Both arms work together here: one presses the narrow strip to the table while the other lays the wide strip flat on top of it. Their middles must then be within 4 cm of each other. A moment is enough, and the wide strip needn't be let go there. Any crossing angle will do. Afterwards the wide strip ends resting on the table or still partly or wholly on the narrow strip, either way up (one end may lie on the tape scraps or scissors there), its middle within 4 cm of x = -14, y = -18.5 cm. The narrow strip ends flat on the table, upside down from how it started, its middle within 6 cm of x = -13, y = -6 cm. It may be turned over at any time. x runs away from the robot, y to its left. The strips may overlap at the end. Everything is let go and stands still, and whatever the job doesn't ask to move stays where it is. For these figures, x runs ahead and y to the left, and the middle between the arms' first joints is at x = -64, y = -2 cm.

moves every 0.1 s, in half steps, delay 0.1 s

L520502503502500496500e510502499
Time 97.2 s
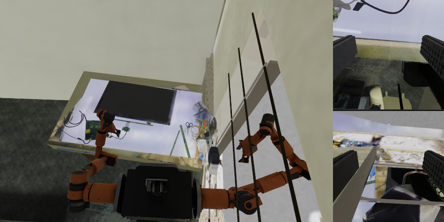C557 R607771343496600500492500400072e667731317 L395820400501600500600499494072e388794349

L571504510505496486500e534506496
L639502519509492474500e566508495
L697490518508490462500e594508489
L735470510506488452500e611504484
L748448497503486446500e617500478
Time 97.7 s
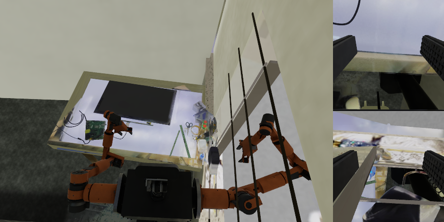C557 R607771343496600500492500400072e667731317 L427818404523597508597477501072e402795347

L741428484499486446500e613494474
L709418475495488450500e601488475
L659424476494492460500e577488480
L595450481495496476500e547490488
L536480492497498490500e518496495
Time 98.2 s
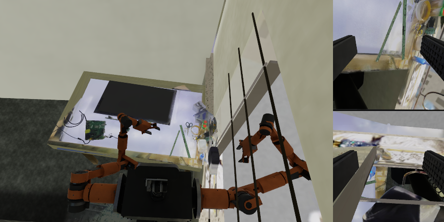C557 R607771343496600500492500400072e667731317 L480799400560579511578439511072e426793343

L506498500
hold
hold
hold
L498504500
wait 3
R500500500500500500460 L500500500500500502460
R500500500500500500460 L500500500500500502460
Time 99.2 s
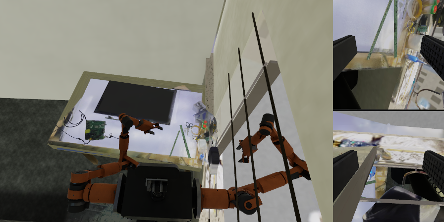C557 R607771343496600500492500400068e667731317 L484798399562578510577437512068e429792342

R500500500500500500466 L500500500500500500470
R500500500500500500486 L500500500500500500489
hold
hold
hold
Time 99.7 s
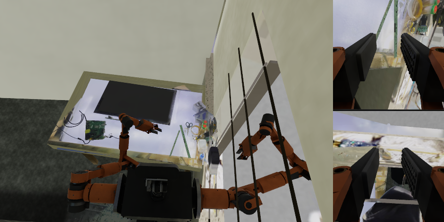C557 R607771343496600500492500400028e667731316 L484798399562578510577437512030e429792342

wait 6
R500496508504502502500e504500494
R506484532518510505500e511498477
R515462563537520510500e520498453
R531434591553526515500e527502433
R550400610567532519500e528512414
